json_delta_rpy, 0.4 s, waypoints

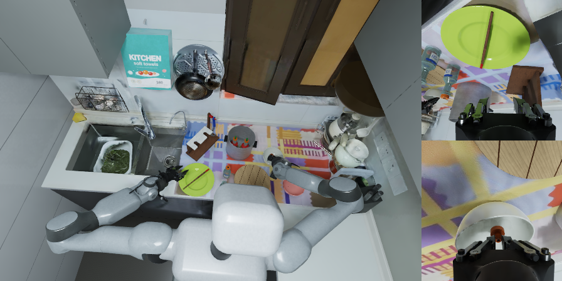R 634 -330 48, 68 -6 -73, 25 95 16, 13. L 433 217 169, 66 -48 -58, 53 84 -10, 45. Camera -89 42 1349, 52 3 -85, 9 -100 2

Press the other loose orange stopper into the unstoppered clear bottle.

{"right": {"position": {"x": -20.8, "y": 35.4, "z": 45.0}, "rotation": {"roll": 15.0, "pitch": 0.5, "yaw": 2.0}, "grip": 0.00}, "left": {"position": {"x": -1.1, "y": -54.2, "z": -4.4}, "rotation": {"roll": -13.1, "pitch": 7.8, "yaw": -6.1}, "grip": 0.52}}
